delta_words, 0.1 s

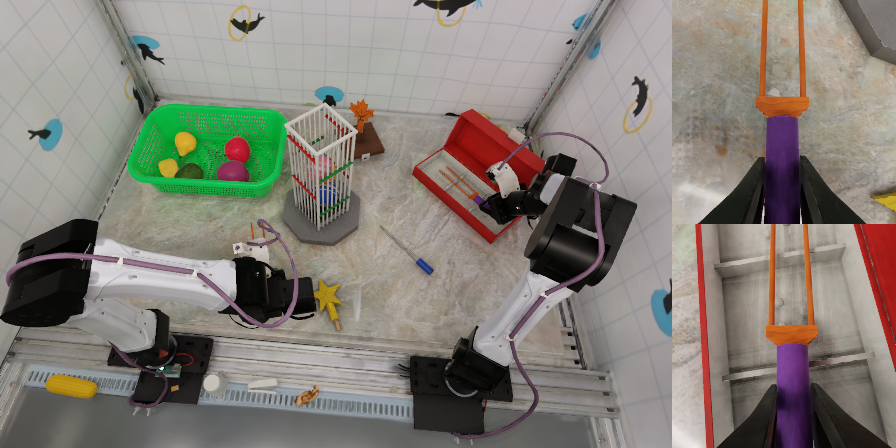R 396 787 541, -32 81 49, 86 3 51, 18. L -134 761 321, -9 80 59, 97 -7 23, 18. Camera 829, 2 85 52, 100 -2 0

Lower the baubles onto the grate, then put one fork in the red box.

R right 0 close 18 L right 9 down 15 away 19 tipaway 1 ccw 11 tipleft 3 close 17
